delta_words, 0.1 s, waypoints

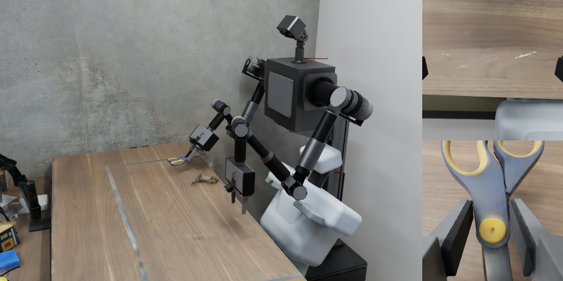R -111 769 1876, -63 70 -34, -48 0 88, 23. L 100 754 1373, -1 100 0, -37 0 93, 82. Camera 840, 0 34 94, 100 0 0

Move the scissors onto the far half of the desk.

R left 51 up 16 near 81 ccw 5 close 23 L right 0 tipaway 0
